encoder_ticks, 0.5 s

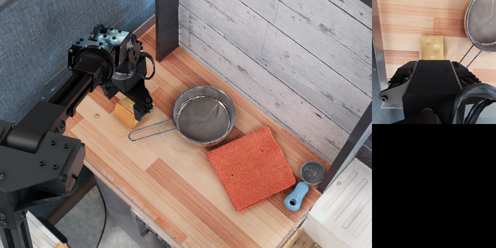R joints 28 17 17 0 54 24, 289 156 60, -2 -1 -100, 7 -100 1, 51. Camera 60 -185 854, 30 29 -91, 69 -73 0
2369,2245,2237,2046,2665,2321,51

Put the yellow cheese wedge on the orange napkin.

2371,2272,2246,2039,2624,2316,51
